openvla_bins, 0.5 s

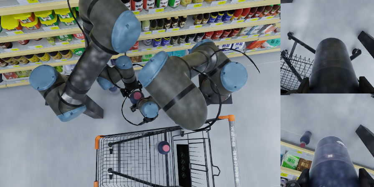R -3 56 1224, -17 -5 99, -87 49 -12, 79. L -35 1 1231, 15 49 86, 87 -49 12, 80. Camera 474, 1 -23 -97

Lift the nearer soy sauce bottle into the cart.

129 147 91 128 125 117 229 127 149 91 128 125 117 228
